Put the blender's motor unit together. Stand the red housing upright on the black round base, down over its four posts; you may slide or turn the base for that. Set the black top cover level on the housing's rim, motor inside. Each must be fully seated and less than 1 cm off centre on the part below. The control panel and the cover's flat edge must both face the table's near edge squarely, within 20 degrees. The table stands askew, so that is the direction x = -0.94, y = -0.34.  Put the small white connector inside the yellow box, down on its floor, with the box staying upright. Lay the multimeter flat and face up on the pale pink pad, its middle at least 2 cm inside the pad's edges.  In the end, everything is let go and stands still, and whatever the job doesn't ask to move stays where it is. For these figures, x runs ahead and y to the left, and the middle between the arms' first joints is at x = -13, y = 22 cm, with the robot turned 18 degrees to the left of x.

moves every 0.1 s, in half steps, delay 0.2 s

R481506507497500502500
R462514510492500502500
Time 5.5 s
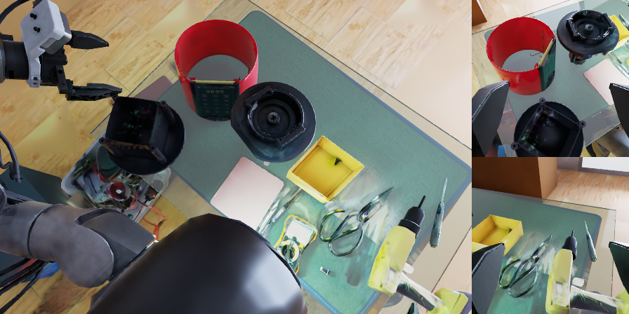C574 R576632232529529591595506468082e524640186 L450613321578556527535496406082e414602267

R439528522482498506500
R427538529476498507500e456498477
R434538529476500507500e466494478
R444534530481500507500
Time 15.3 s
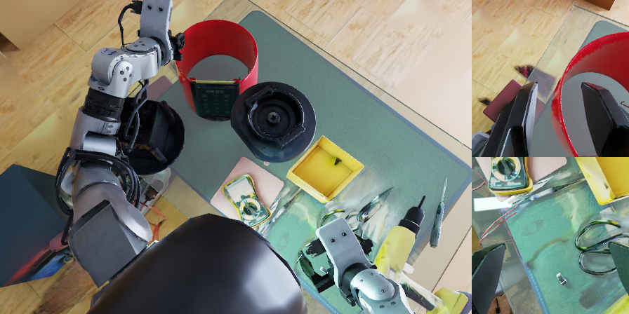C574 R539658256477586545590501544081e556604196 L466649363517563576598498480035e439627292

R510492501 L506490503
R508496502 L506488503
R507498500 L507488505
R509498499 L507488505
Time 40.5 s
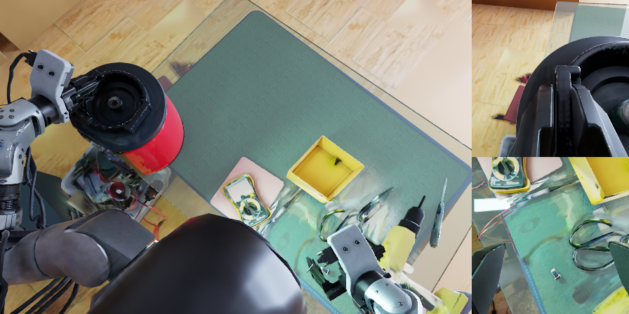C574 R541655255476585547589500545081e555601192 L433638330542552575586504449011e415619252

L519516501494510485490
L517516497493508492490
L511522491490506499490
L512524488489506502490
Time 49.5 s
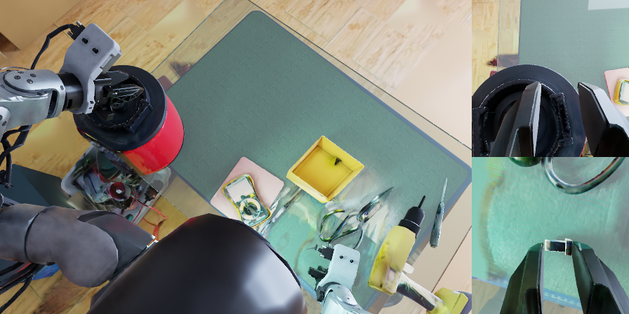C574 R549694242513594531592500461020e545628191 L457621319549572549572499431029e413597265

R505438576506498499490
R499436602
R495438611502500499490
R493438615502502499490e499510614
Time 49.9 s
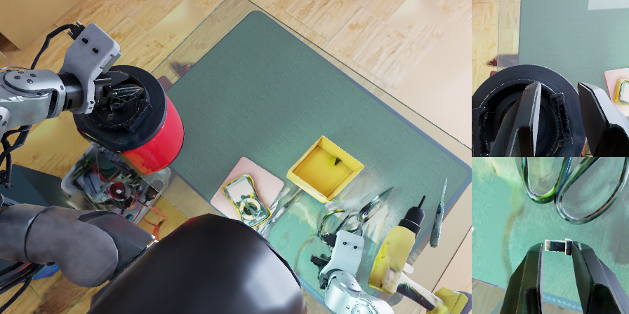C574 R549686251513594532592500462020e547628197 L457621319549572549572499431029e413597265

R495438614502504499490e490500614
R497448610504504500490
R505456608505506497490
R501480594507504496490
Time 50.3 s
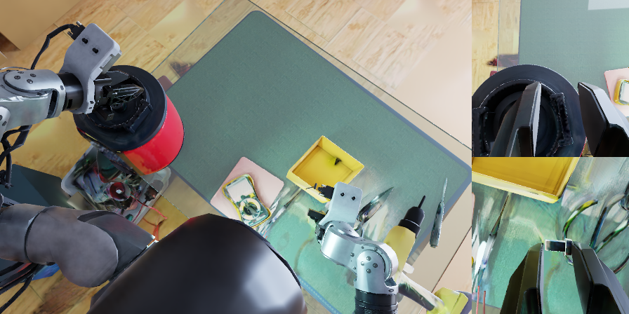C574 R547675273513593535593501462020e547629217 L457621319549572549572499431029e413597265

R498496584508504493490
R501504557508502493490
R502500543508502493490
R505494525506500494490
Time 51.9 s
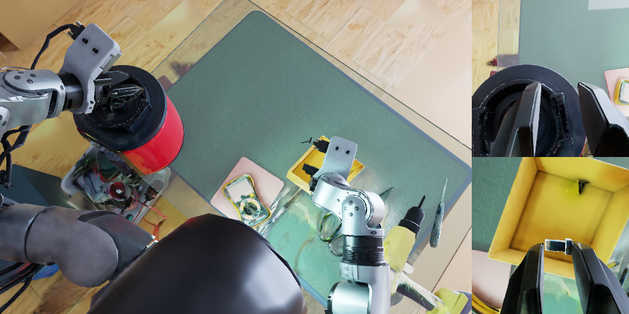C574 R546672293517590541592501461020e543624234 L457621319549572549572499431029e413597265

hold
R506516506501500497490
R513530511501500495490
R518546515
R518550515
R516548516
R518544511
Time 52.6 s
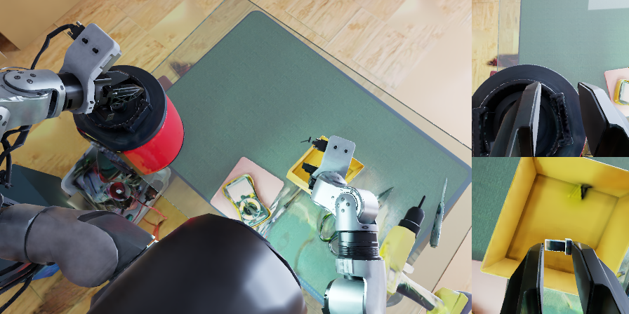C574 R547677296517589542592501461020e541624235 L457621319549572549572499431029e413597265

R517538509
R517534506
R514522501
R513512495
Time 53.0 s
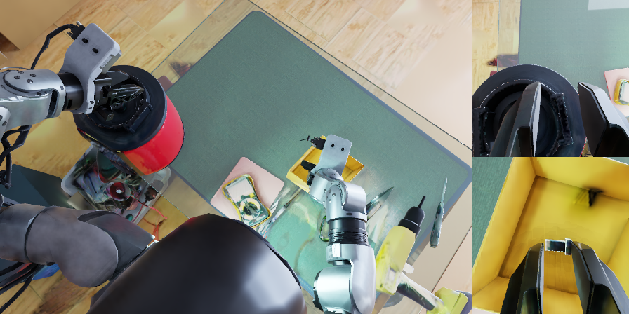C574 R547684299517589542592501461020e538623240 L457621319549572549572499431029e413597265

R509504495
R507504496
R507504496
R507504496
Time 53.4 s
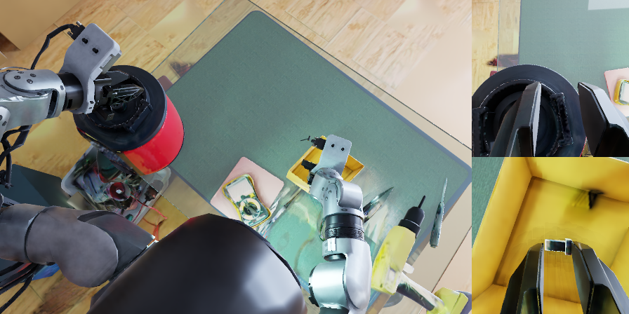C574 R548686299518589542592501460020e536622241 L457621319549572549572499431029e413597265

hold
hold
hold
hold
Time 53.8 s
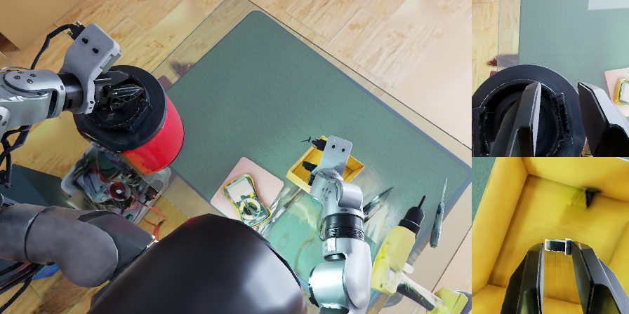C574 R549686299519589541592499460020e536622241 L457621319549572549572499431029e413597265

R500500500500500500517
R498500501500500500517
R500498500500500500513
R500498500
R497480499
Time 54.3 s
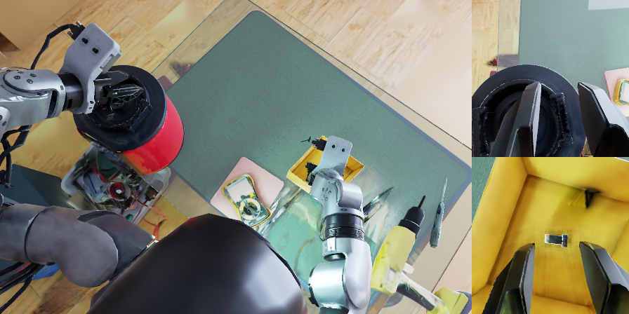C574 R549686299519589541592499460035e536622241 L457621319549572549572499431029e413597265

R497460499
R493432500500498504507
R487416498500498504507
R487410501500498504511
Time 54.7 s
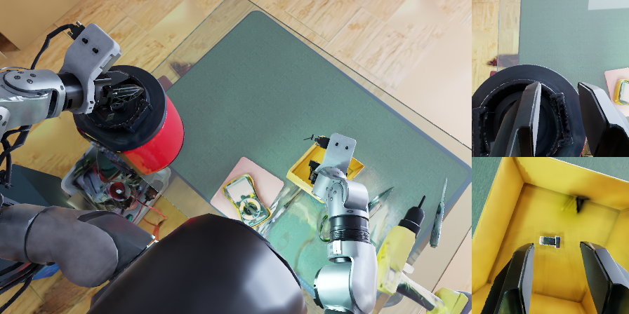C574 R551681299521589541592497460037e539621240 L457621319549572549572499431029e413597265

R485412502500498504508
R488436500
R490456499
R493478500
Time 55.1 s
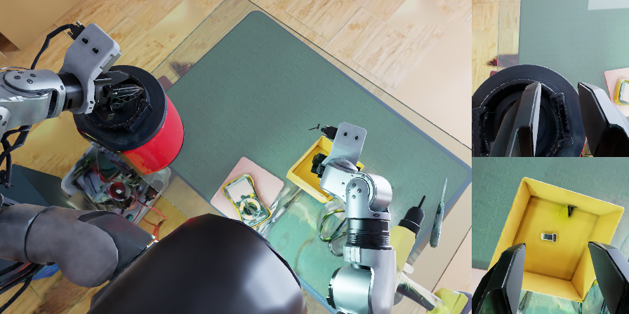C574 R550667298521589541592497460049e542618239 L457621319549572549572499431029e413597265

R497488499
R498496501
R498496501
R498496501
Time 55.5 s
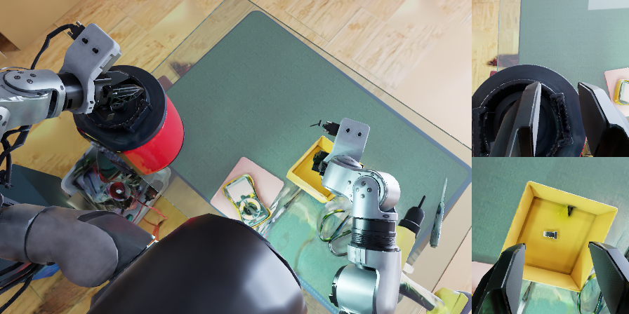C574 R549663298520589541592497461049e543617239 L457621319549572549572499431029e413597265

R498496501
R498498501
R498498501
hold
hold
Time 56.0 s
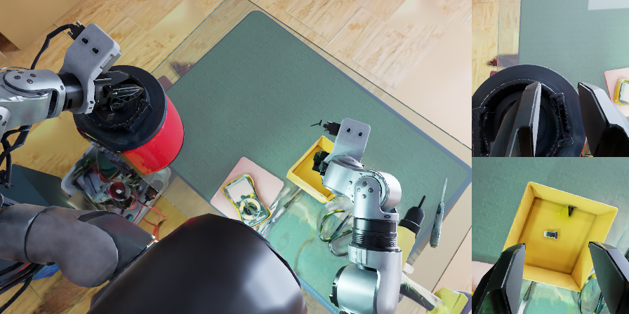C574 R549663298519589541592498461049e543617239 L457621319549572549572499431029e413597265

hold
hold
hold
hold
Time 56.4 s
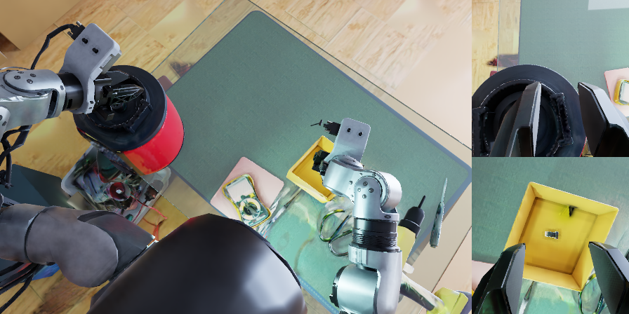C574 R549663298519589541592499461049e543617239 L457621319549572549572499431029e413597265

hold
hold
hold
hold
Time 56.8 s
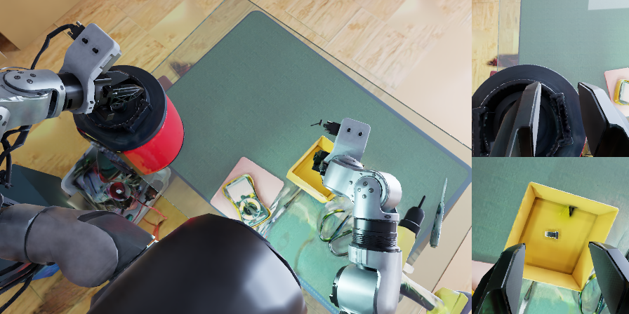C574 R549663298519589541592499461049e543617239 L457621319549572549572499431029e413597265

hold
hold
hold
hold
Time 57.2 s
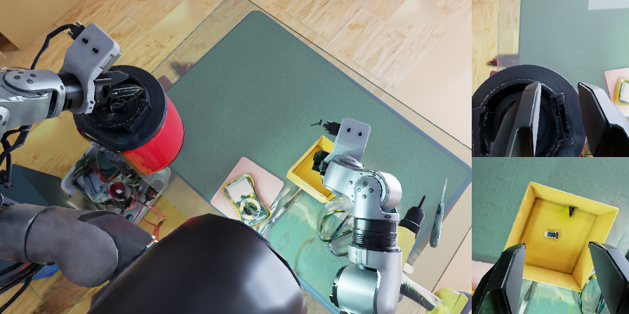C574 R549663298519589541592499461049e543617239 L457621319549572549572499431029e413597265

done
